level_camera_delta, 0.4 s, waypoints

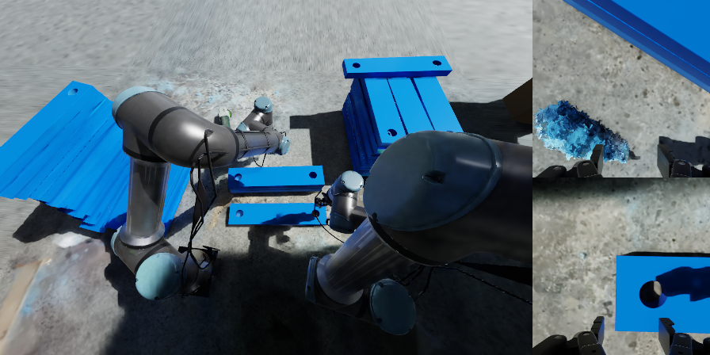R 247 851 220, 0 100 0, -100 0 0, 56. L -38 853 567, 0 100 0, -84 0 -54, 56. Camera 968, -4 91 40, 100 5 0

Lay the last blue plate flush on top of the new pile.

R500500500500498500499 L473437451500500500501
